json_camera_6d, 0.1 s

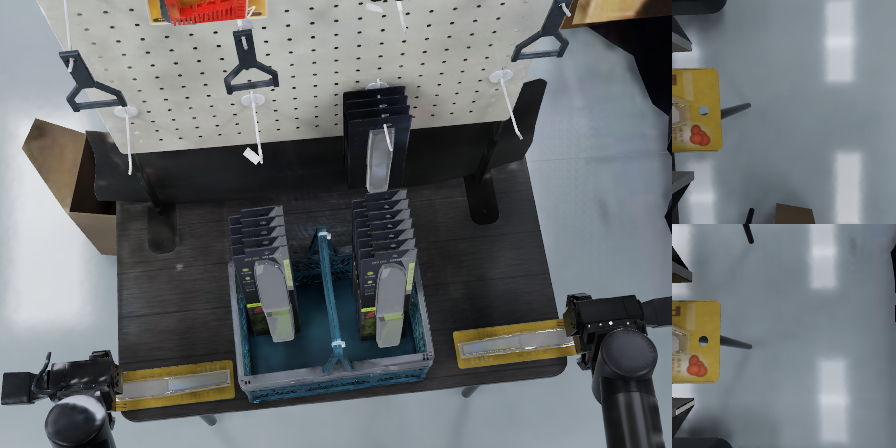R 415 188 1426, 9 26 96, 12 96 -27, 84. L -383 280 1392, -10 28 95, -11 -96 27, 85. Camera 1412, 0 -35 -94
{"right": {"position": [0.415, 0.188, 1.426], "rotation": [0.989, -0.135, -0.052, 0.117, 0.956, -0.269], "gripper": 0.084}, "left": {"position": [-0.383, 0.280, 1.392], "rotation": [-0.989, 0.076, -0.127, -0.109, -0.956, 0.272], "gripper": 0.085}}

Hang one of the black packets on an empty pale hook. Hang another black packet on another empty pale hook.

{"right": {"position": [0.401, 0.176, 1.395], "rotation": [0.977, -0.197, -0.082, 0.176, 0.960, -0.217], "gripper": 0.085}, "left": {"position": [-0.372, 0.265, 1.362], "rotation": [-0.988, 0.013, -0.155, -0.047, -0.974, 0.223], "gripper": 0.085}}
